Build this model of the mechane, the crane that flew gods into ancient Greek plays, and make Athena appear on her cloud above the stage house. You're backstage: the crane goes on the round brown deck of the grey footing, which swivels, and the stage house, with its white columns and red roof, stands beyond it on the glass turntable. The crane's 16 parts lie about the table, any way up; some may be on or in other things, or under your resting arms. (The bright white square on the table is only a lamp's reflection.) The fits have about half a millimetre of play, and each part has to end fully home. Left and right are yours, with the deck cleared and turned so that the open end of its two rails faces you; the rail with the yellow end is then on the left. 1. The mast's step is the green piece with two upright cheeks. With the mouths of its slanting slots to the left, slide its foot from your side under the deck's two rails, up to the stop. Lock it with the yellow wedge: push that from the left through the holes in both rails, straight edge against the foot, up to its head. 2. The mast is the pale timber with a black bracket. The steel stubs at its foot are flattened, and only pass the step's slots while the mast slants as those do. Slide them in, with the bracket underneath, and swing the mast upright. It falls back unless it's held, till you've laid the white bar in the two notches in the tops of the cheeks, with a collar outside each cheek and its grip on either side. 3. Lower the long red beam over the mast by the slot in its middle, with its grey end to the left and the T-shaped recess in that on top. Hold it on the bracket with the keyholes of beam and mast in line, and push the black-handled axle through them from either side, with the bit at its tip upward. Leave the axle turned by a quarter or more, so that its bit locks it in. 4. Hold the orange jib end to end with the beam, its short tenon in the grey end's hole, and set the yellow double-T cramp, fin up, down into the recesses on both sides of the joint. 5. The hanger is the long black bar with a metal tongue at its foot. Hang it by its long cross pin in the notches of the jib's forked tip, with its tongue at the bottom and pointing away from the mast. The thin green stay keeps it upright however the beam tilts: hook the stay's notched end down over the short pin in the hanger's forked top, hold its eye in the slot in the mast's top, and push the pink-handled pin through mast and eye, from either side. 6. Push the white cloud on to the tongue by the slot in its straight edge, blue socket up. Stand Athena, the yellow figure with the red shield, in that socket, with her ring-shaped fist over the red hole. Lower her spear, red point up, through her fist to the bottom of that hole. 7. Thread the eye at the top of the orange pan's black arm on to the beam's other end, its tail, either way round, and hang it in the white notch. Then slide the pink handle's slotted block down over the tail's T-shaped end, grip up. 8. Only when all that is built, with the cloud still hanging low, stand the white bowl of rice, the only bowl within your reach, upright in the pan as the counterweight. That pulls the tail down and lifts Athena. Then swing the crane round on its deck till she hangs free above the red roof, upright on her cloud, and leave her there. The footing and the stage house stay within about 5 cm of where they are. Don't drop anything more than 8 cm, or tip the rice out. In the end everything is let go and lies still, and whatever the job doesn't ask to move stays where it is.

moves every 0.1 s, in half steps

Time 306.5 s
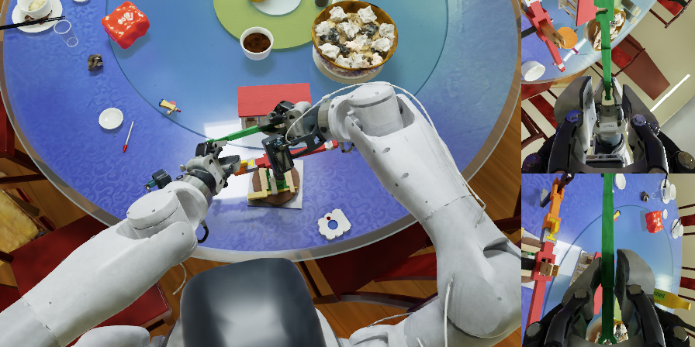C569 R500694345422559523466431563012e579647257 L483688330530555578464430562027e412632225

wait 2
R494510489515492495490 L496518494486506497500
R490522477529486492490 L493534491473512491500
R482528465532484491490 L487538495468512489500
R483528463530484491490 L487538495468512489500
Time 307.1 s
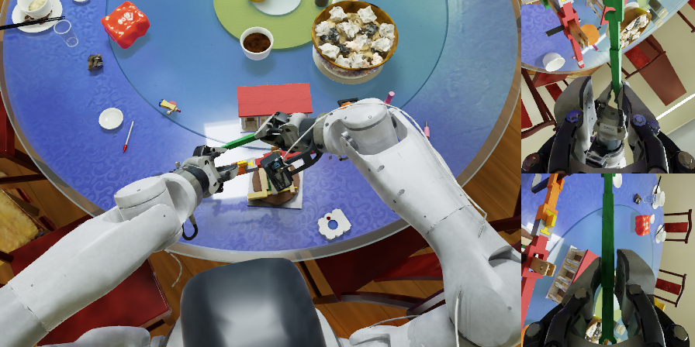C569 R498698341423558528457421544012e581647254 L482694327539566564467445577027e407634229

R483528463530484491490 L487536495468510489509
R485528463532484491490 L487538495468512489509
R483528463532484489490 L490538494468512489505
R483528463532484489490 L487540495468512489500
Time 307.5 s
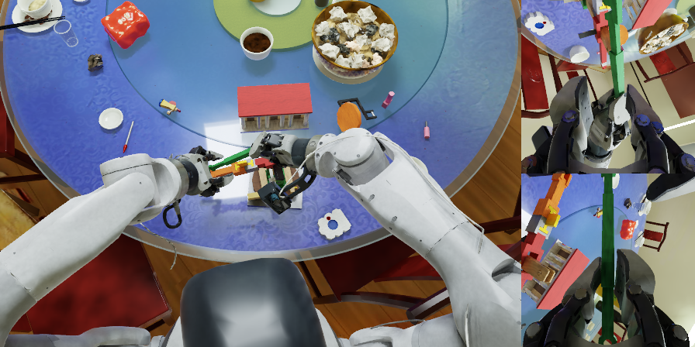C569 R495703335424556534448417518012e583646249 L481702325550576542473467590035e401637237

R484526465529484492490 L489536495471510490500e474522548
R488522471523486492490 L490530498475508492500
R492518477518490494490 L495524496480508492500
R495512487510496497490e508502497 L496514500489504495500
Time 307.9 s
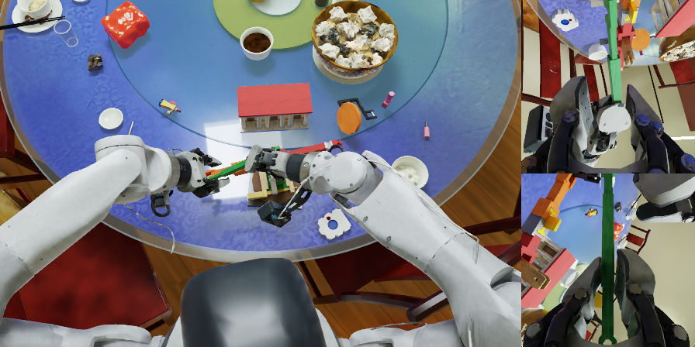C569 R493706331423553536443418500012e583645246 L479708323556579527477483596035e398641244

R496512488508496497490 L496512500491502496500
R495510487510494497490 L496512498491504496500
R493512484510494497490 L496514500491502496500
R495510487510496496490 L496512500490502498500
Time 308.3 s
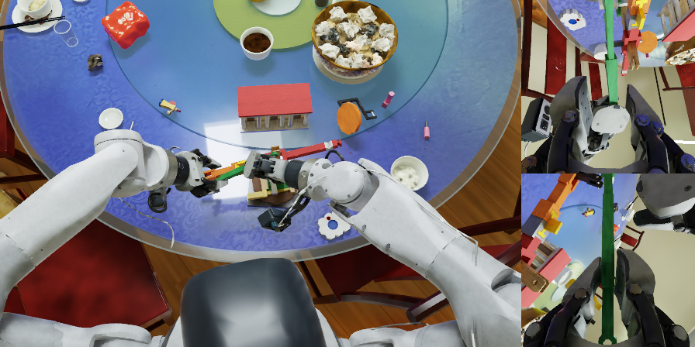C569 R492708329423552537442419492012e584645246 L479710323558579520480490597035e397642247

R496510490510496496490 L496512498488504497500
R496510490510494497490 L496514500491504496500e486516523
R497510490505496498490 L496512500493502497500e484518517
R499508493
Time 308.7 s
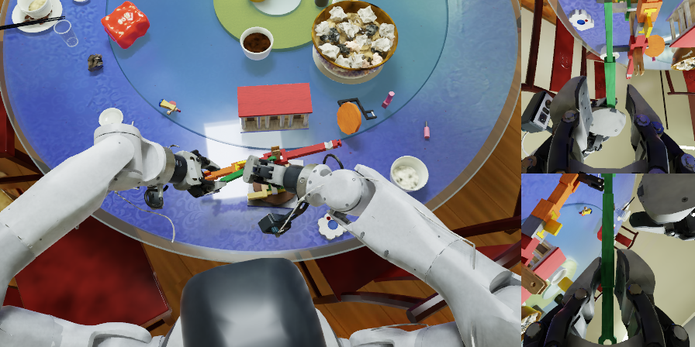C569 R491709327423551538441421486012e584645245 L478712322560579514482496598035e396644251

R499504497
hold
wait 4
L509512504
L517522505499498502500
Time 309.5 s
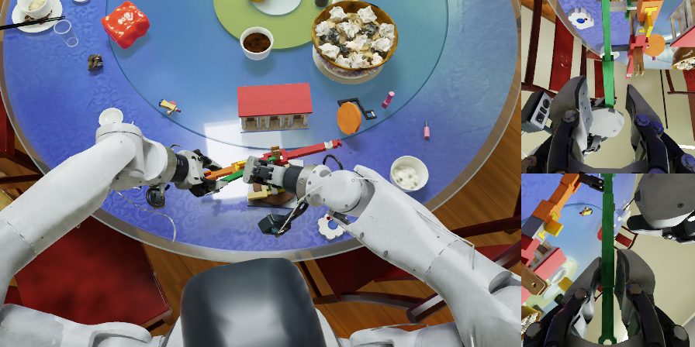C569 R491710327423551538441421486012e584645245 L479713323560579514481497598035e396644252

L519526506
L513518501
L508514501
L510514502
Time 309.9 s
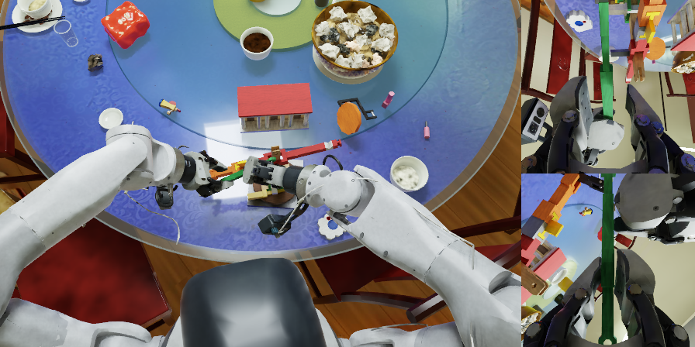C569 R491710327423551538441421486012e584645245 L482717324560579514481497598035e398644254

L511514500e498508514
L509514499e497508514
L507508499
L504508500
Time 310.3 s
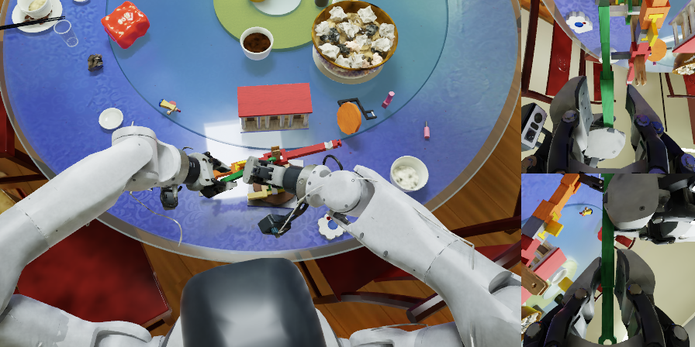C569 R491710327423551538441421486012e584645245 L483719324560579514481497598035e398645257

L506510500
L508512501
L504508500501502503465
L503504499501500503465
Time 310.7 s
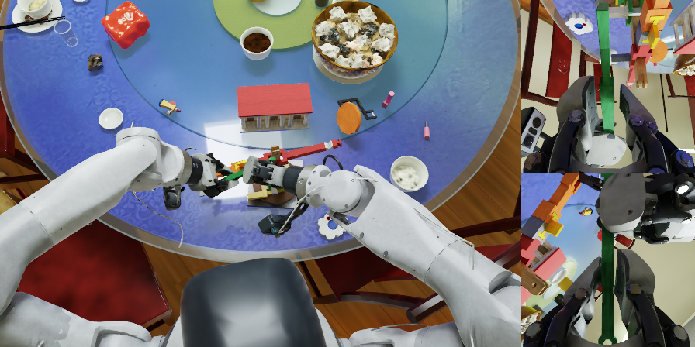C569 R491710327423551538441421486012e584645245 L484720324559579514481497598017e399645258

L500502500500500500478
L500502500500500500488
L500500500500500500488
L500500500500500500488
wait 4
R500498500500500500516
R500498500500500500516
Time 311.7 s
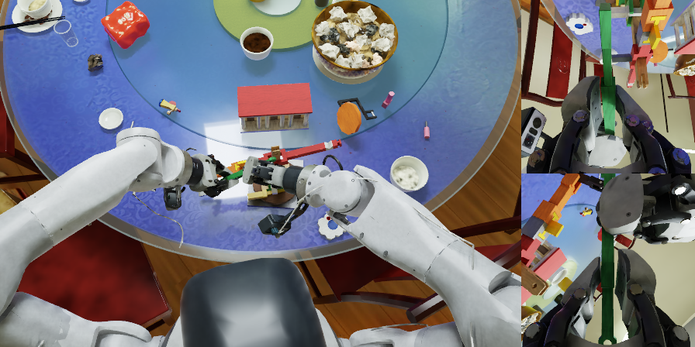C569 R491710327423551538441421486019e584645245 L484720324559579514481497598013e399645258

R500498500500500500513
hold
hold
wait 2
R518490494
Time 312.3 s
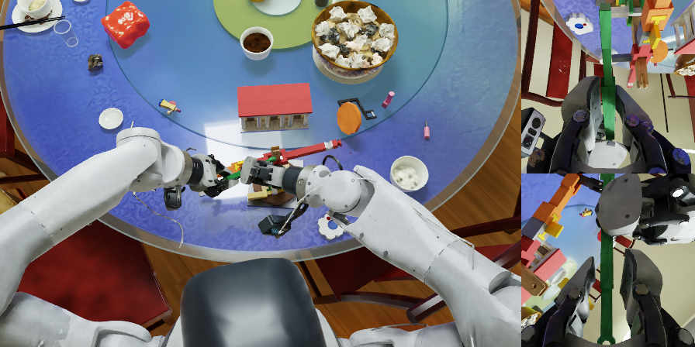C569 R491709326423551537440421486026e584645244 L484720324559579514481497598013e399645258

R533480488
R537476485
R531480487
R526484489
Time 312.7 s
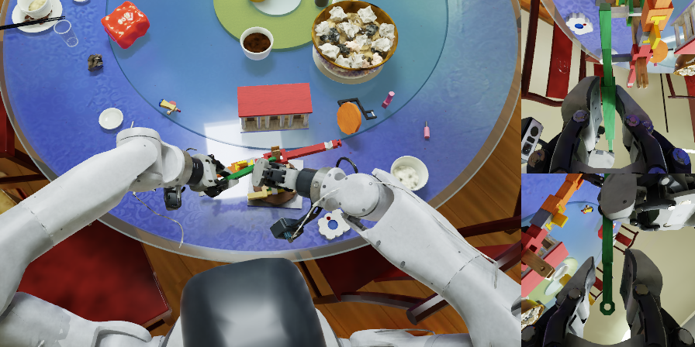C569 R498705324423551538440421486026e589646238 L484720324559579514481497598013e399645258

R516492493
R513492495
R514494493
R513492495
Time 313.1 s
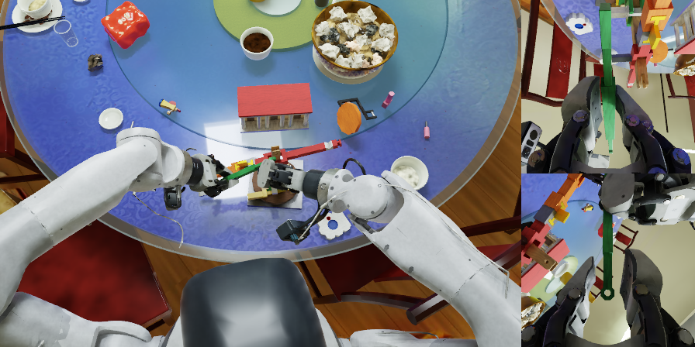C569 R500703322423551538441421486026e591647235 L484720324559579514481497598013e399645258

R513494495
R513494495
R513494495
R510496496
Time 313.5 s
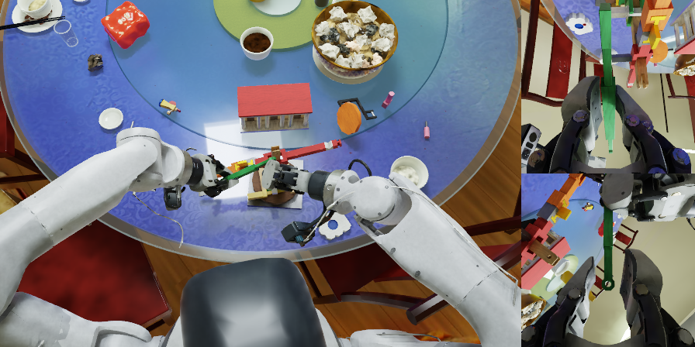C569 R503702321423551538441421486026e592647233 L484720324559579514481497598013e399645258

R505498498
hold
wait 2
R530502500499502502500
R561504503499504502500
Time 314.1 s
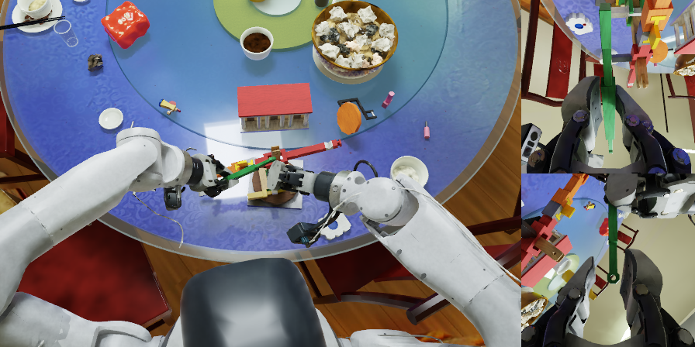C569 R507702321423551538441421486026e594649231 L484720324559579514481497598013e399645258

R573502506499506502500
R548500504
R541506515495518507500
R550514525491532511500
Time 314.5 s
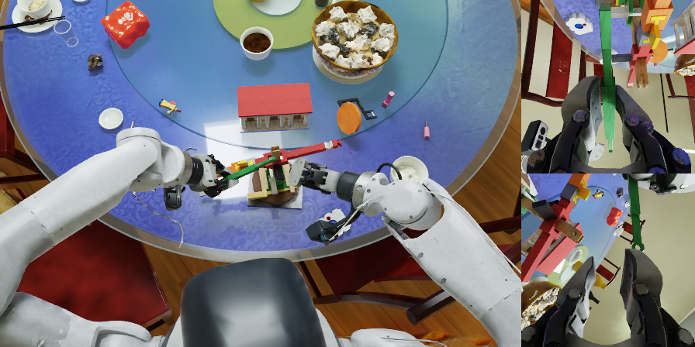C569 R518703324426550545442419494026e599652226 L484720324559579514481497598013e399645258

R553520528490536513500
R551520528490534513500
R551520528488534513500
R551518528488536513500
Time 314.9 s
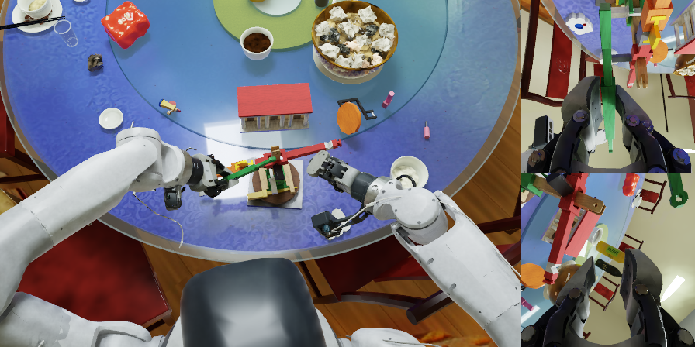C569 R529707330435547559452414515026e601654223 L484720324559579514481497598013e399645258

R551518528490536513500
R550520527490534513500e512510496
R551524528490534513500e513510501
R549524529490534513500
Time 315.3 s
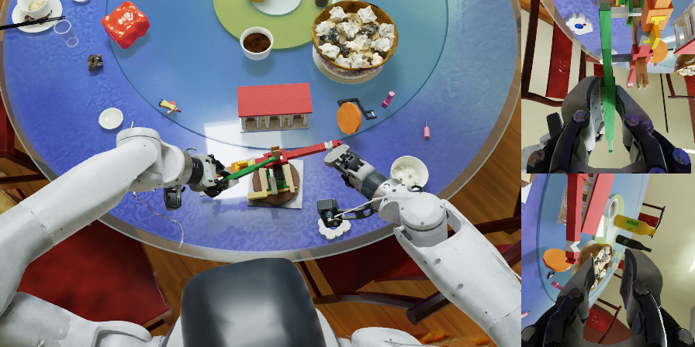C569 R540711336447545572466411532026e602655222 L484720324559579514481497598013e399645258

R550528527488534513500
R550532527488534513500
R551534528488536513500
R551536528488536513500
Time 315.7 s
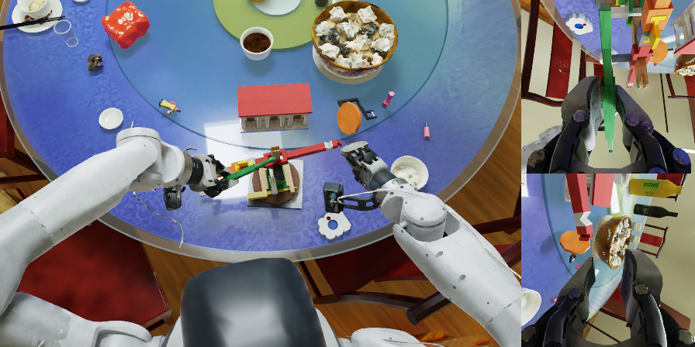C569 R550716342463547580486412545026e603655225 L484720324559579514481497598013e399645258

R550536527488534513500
R549536529488534513500
R551534529491534511500
R551534529491534511500
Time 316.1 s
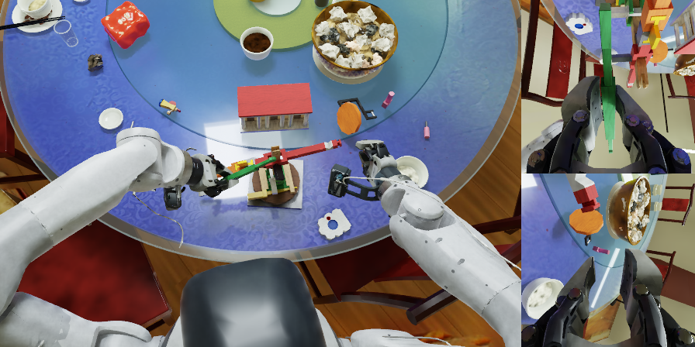C569 R561723348480550584506415553026e603655231 L484720324559579514481497598013e399645258

R551536529490536513500
R550534531490536513500e511512541
R549536529488534513500e510514543
R550536531490534513500
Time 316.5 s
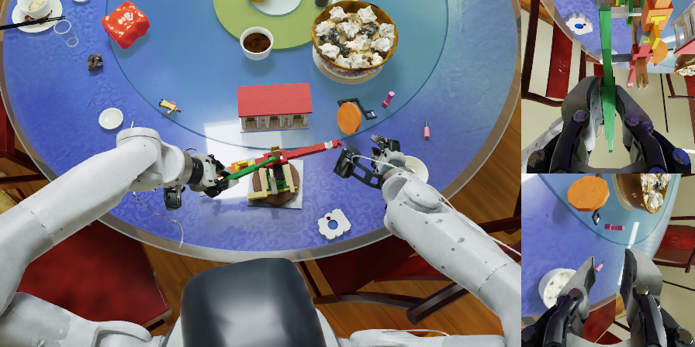C569 R572730354497556583528421554026e604657239 L484720324559579514481497598013e399645258

R550538531490534513500
R551542529488534513500
R551540529489534511500
R552538530491536511500
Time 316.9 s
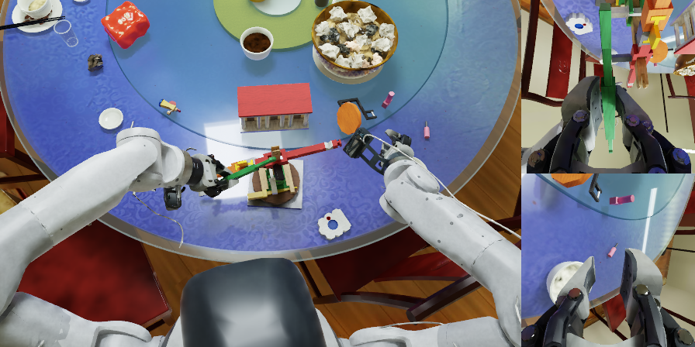C569 R582738359512562577549429550026e604659248 L484720324559579514481497598013e399645258

R552540532490536513500
R550540531488534513500
R551540529489534511500
R552542530491536511500
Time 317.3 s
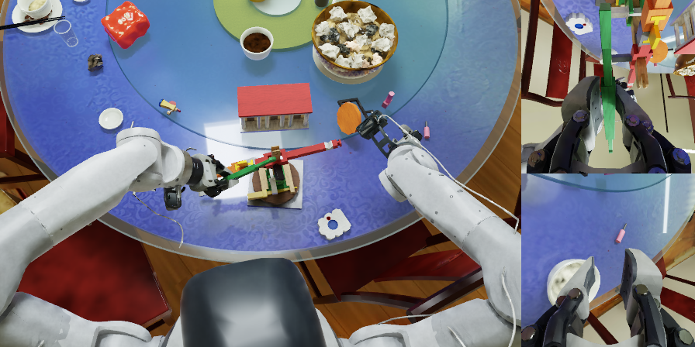C569 R593747365524569568567438540026e603663258 L484720324559579514481497598013e399645258

R551546529491536511500
R551548529489534511500
R530530521493520506500
R530530521495520507500
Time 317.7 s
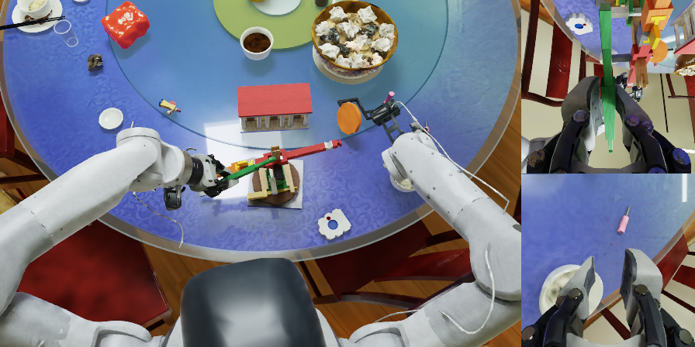C569 R601754370532575558579445528026e601668267 L484720324559579514481497598013e399645258

R538540522491530511500
R534532518493522506500
R533532520495520507500
R540542523492528510500
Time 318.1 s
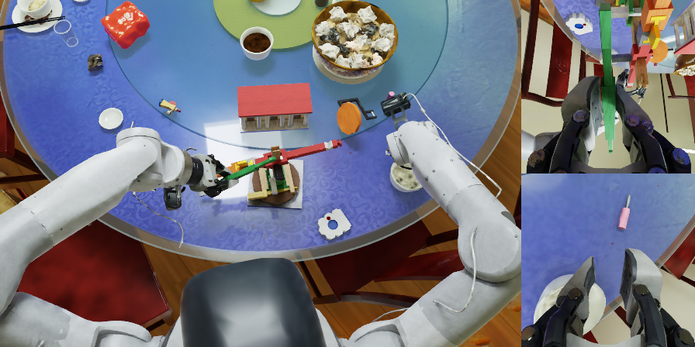C569 R609761373536580547586452516026e599674274 L484720324559579514481497598013e399645258

R532532517493522506500
R527530518495520507500
R529532518494522508500
R534534518493522506500
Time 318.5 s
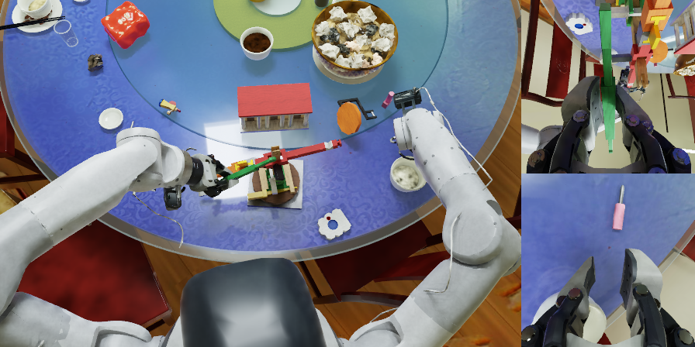C569 R615768377538584537590457504026e597681281 L484720324559579514481497598013e399645258

R517520511497512503500
R513516510497510503500
R513516510496512505500
R515516511497510503500
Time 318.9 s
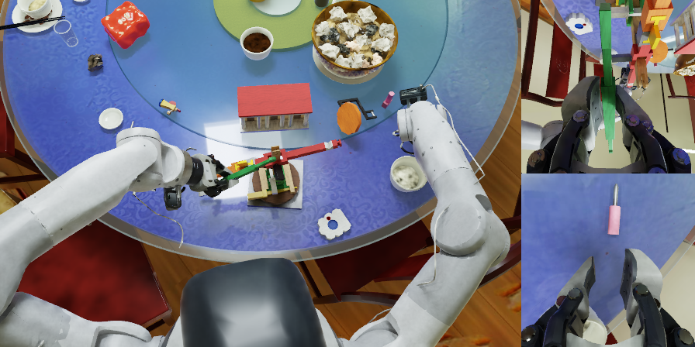C569 R618771378539586532592460497026e594686286 L484720324559579514481497598013e399645258

R512514507499508502500
R510512506499508502500
R508512506497508503500
R508512507497506503500
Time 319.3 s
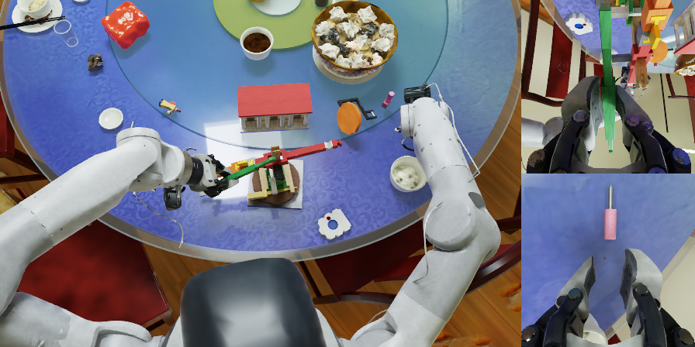C569 R620774380539588529592462493026e593690288 L484720324559579514481497598013e399645258

R508512507499506502500
R507508505
R502504501
hold
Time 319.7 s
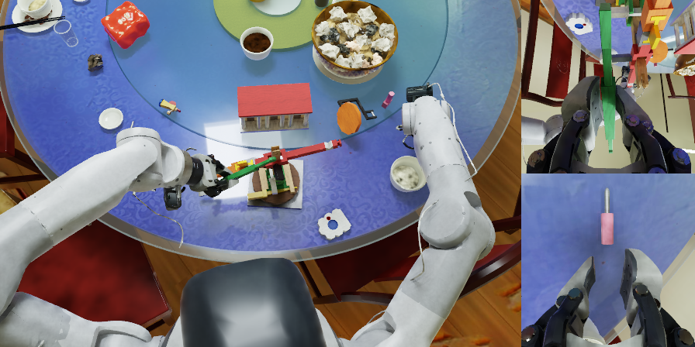C569 R622775380539588528592462491026e592692290 L484720324559579514481497598013e399645258

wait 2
R504516506
R510528508
R512532507
R508520506
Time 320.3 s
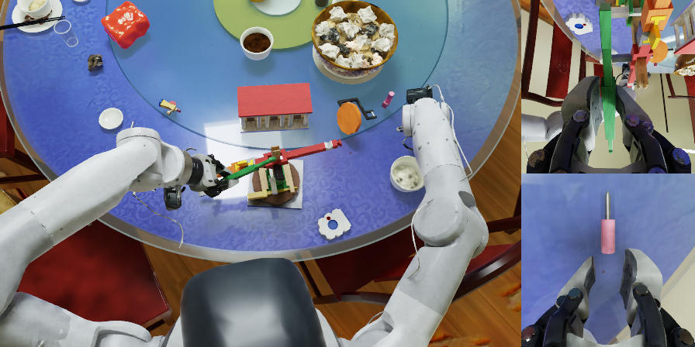C569 R623779381539588528592462491026e591696291 L484720324559579514481497598013e399645258

R506514507
R506514507
R506514507
R505514504
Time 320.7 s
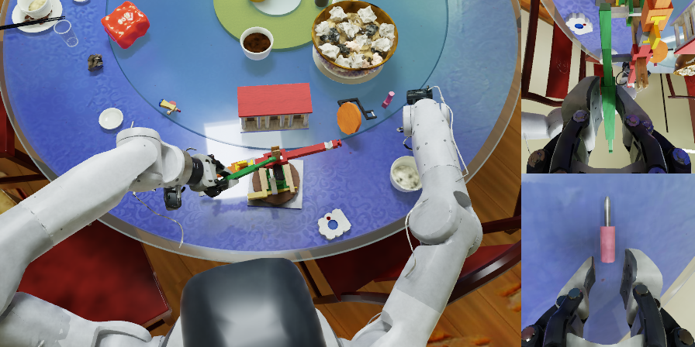C569 R625782383539588528592462491026e590699292 L484720324559579514481497598013e399645258

R505512504
R505512504
R504510506
R500506504500498500474
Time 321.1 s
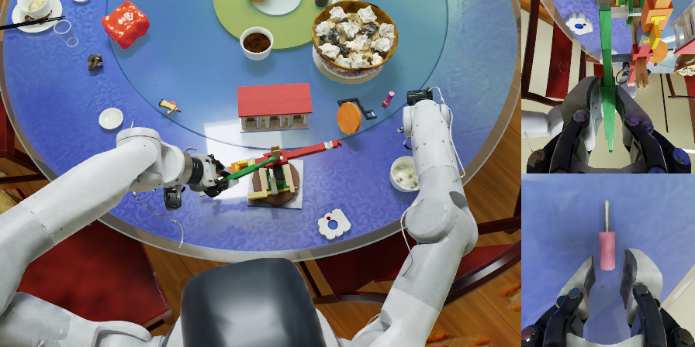C569 R625784383539588528592462491020e589702293 L484720324559579514481497598013e399645258

R499502502500500500474e490498504
R500500500500500500486e491496505
R503500499499498497487
R502500501500500500487
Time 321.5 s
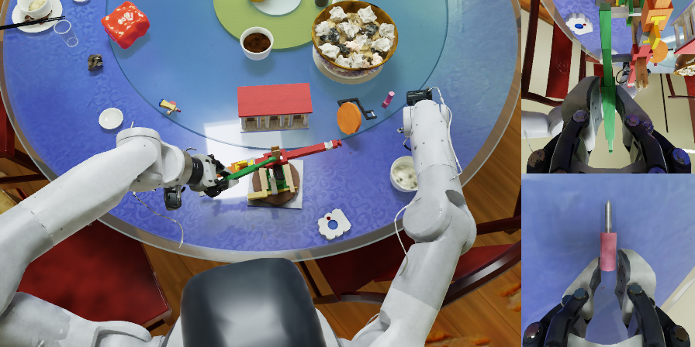C569 R625784383538588528592462491014e588701293 L484720324559579514481497598013e399645258

R500500500500500500487
hold
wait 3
R500478500 L486514523497500514490
R500456500 L475526544493500527490
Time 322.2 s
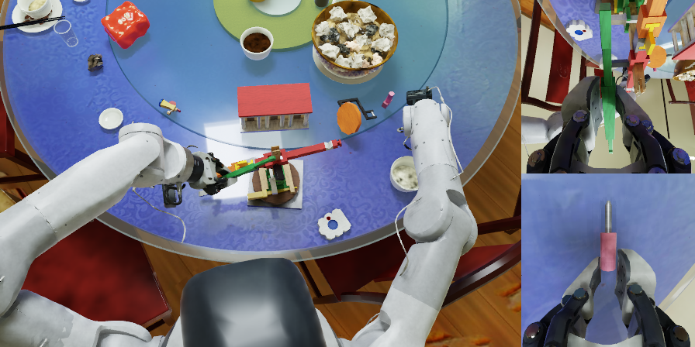C569 R625782383538588527592462492014e588699293 L482722327554583512482497598013e402644260

R501440503 L470530557492500531490
R502442501 L470532557492500531490
R485454479500500504490 L476526548494498526490e538512546
R468464457501498507490 L482520538496500520490e521518539
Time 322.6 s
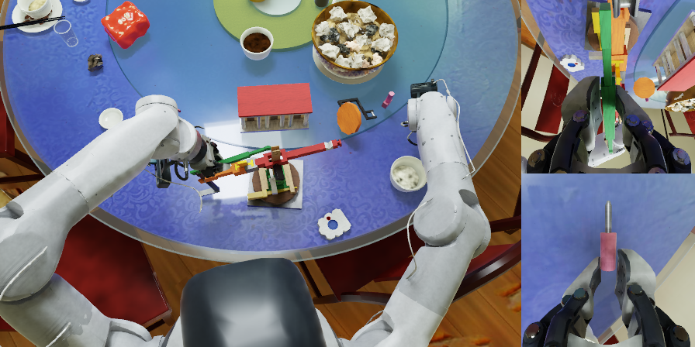C569 R623772381537589528593464491014e591691289 L476728337535593508482499598013e413644269

R458470448503496508490 L490514530497500514490
R455470447503496510490 L495508517497500507490
R455470447501496509490 L500502506
R458468450501498507490
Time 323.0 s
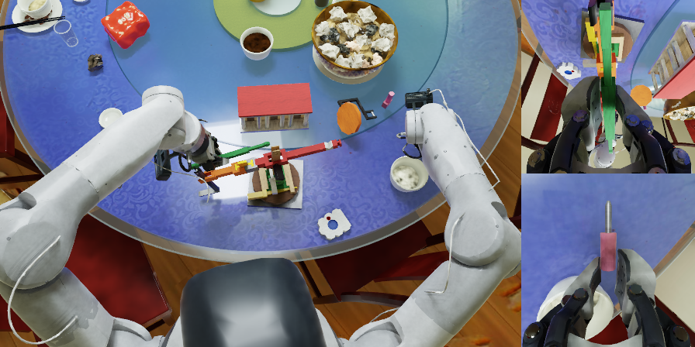C569 R614766370532590530595469493014e598679279 L476729340531595506482499598013e415646272

R456468449503498508490 Le484512507
R456470449503496508490 Le480514507
R456470449501496509490
R456470449501496509490
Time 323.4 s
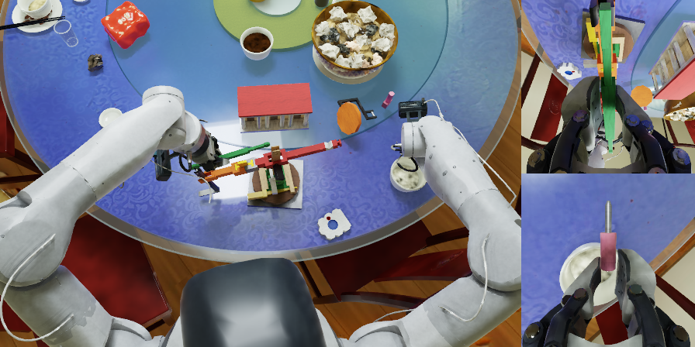C569 R605761359526591531596474495014e603672269 L476729339530595506482500598013e413647273

R456470449503498508490
R454470449503498508490
R451470452503496510490 Le485510505
R450472454503496510490 Le484512507
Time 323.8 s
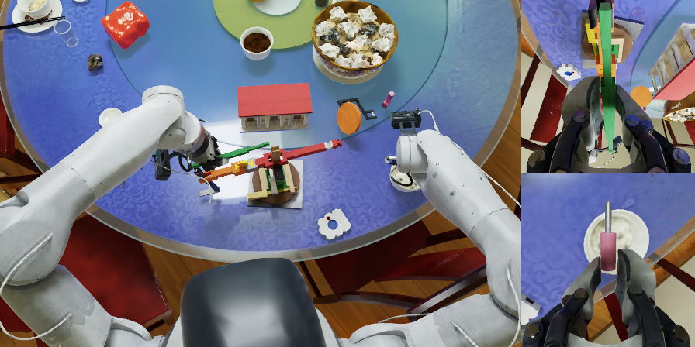C569 R596755349520592533598480496014e607668259 L475729340530595506482499598013e412648274

R452472454503496510490
R448474453503496510490
R447474456503496510490
R444474458502496512490
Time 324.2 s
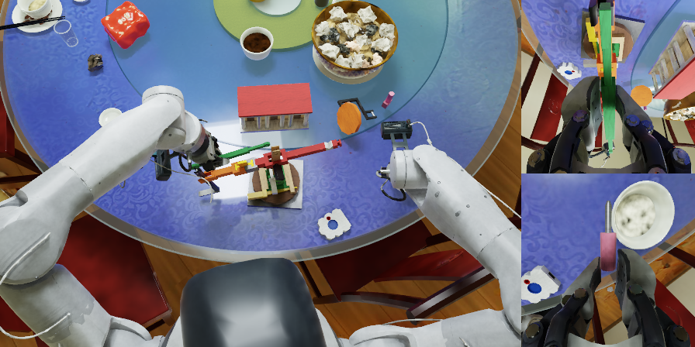C569 R585750340513593535599487498014e610667251 L476729340531595506482500598013e411649274

R443472459502496512490
R443472459504496510490 Le487512505
R443474459504496510490 Le484512507
R442474461503496510490
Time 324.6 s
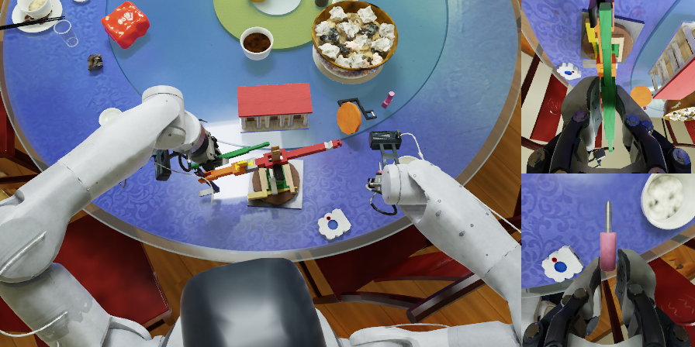C569 R574745331506593537600494500014e612667244 L475729340530595506482500598013e409650275

R442474463503496510490
R442474463504496510490
R439476464504496510490
R439476464504494512490
